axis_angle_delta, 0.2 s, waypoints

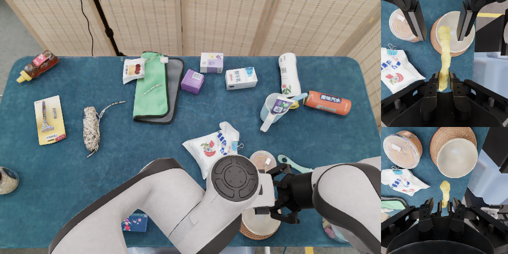R 298 -213 187, 1 59 -81, -100 1 0, 44. L 296 -127 149, 0 -9 -100, -100 1 0, 19. Camera 233 -33 834, 37 0 -93, -1 -100 0

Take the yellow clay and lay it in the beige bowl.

right position: 0.0 0.0 0.0; rotation: -0.50 0.81 -0.30 0.1
left position: 0.0 0.1 0.0; rotation: -0.10 -0.95 0.31 0.1; gripper: 0.0
